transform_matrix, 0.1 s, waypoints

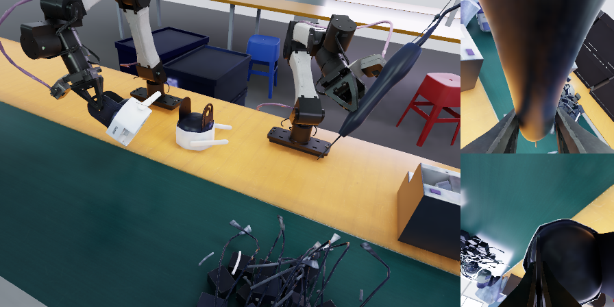R 350 -191 178, 7 46 -88, -85 -45 -30, 3. L 203 418 276, 76 58 -30, 63 -53 56, 34. Camera 881 421 580, -75 -32 -58, -44 90 7
right matrix: 0.531 -0.845 0.065 0.350 -0.767 -0.446 0.462 -0.191 -0.361 -0.295 -0.884 0.178; gripper: 0.003
left matrix: -0.165 0.634 0.755 0.203 0.618 -0.531 0.580 0.418 0.769 0.562 -0.304 0.276; gripper: 0.034

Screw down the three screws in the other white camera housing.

right matrix: 0.520 -0.840 0.155 0.309 -0.854 -0.517 0.065 -0.257 0.026 -0.166 -0.986 0.173; gripper: 0.000
left matrix: -0.029 0.817 0.575 0.157 0.456 -0.501 0.735 0.466 0.889 0.284 -0.358 0.239; gripper: 0.000
